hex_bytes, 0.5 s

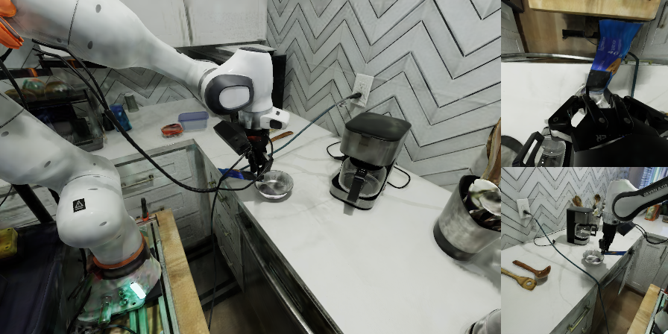R 13 411 548, 2 100 1, -50 0 87, 40. Camera 516, -1 58 82, 100 2 0

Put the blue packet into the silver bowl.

555814938800800800B31
